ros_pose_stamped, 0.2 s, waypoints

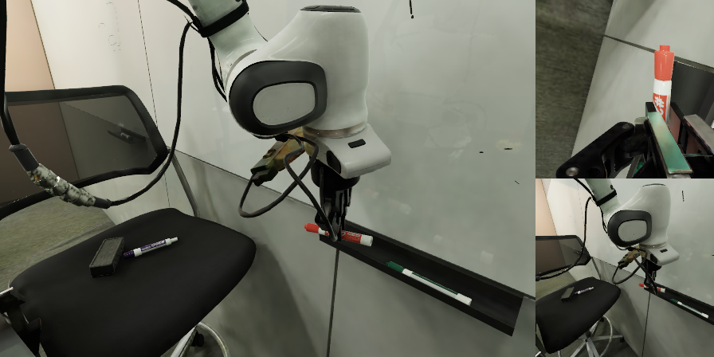R 596 -218 35, 27 0 -96, 96 12 27, 18. Camera 168 -373 310, 75 54 -37, 58 -81 -1
pose: {position: {x: 0.5964, y: -0.2183, z: 0.0349}, orientation: {x: 0.659, y: 0.740, z: 0.088, w: 0.103}}
gripper: {position: 0.0175}

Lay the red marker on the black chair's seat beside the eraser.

pose: {position: {x: 0.5743, y: -0.1358, z: 0.0449}, orientation: {x: 0.603, y: 0.789, z: 0.075, w: 0.095}}
gripper: {position: 0.0001}
